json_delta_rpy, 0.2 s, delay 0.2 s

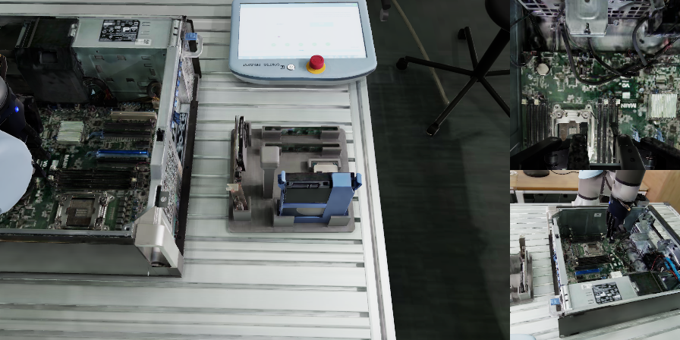R 378 -9 126, 0 0 -100, 100 0 0, 25. Camera 60 -361 734, 46 2 -89, 2 -100 -1

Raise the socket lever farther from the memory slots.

{"arm": {"position": {"x": -0.4, "y": -0.9, "z": 0.5}, "grip": 0.31}}
